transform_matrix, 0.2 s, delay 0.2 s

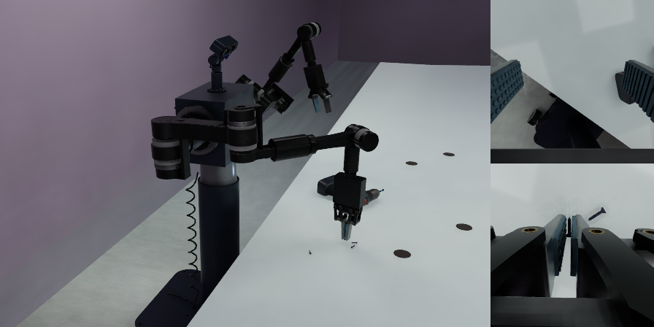R 557 -147 31, 0 0 -100, 96 -28 0, 5. L 344 493 269, 29 -2 -96, 62 -76 21, 84. Base. Camera 756 -1743 853, -31 89 -34, 95 33 0
right matrix: 0.278 0.961 -0.001 0.557 0.961 -0.278 0.004 -0.147 0.003 -0.002 -1.000 0.031; gripper: 0.005
left matrix: 0.730 0.618 0.294 0.344 0.651 -0.759 -0.020 0.493 0.210 0.206 -0.956 0.269; gripper: 0.084
base: 0.000 0.000 0.000

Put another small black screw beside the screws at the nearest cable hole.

right matrix: 0.255 0.967 -0.001 0.559 0.967 -0.255 0.004 -0.147 0.003 -0.002 -1.000 0.023; gripper: 0.006
left matrix: 0.729 0.617 0.296 0.344 0.651 -0.759 -0.021 0.493 0.211 0.208 -0.955 0.269
